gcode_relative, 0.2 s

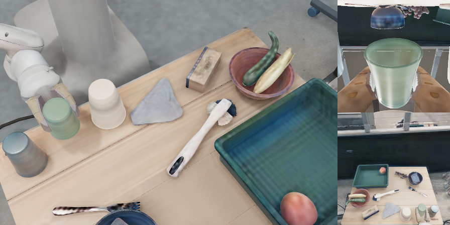R 370 -213 105, 99 1 14, -1 100 1, 68. Camera 813 -235 707, -45 31 -84, 56 83 0

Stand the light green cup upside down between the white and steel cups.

G91 G1 X-0.4 Y0.1 Z-13.1 A-0.5 B0.0 C-0.1 S54.4
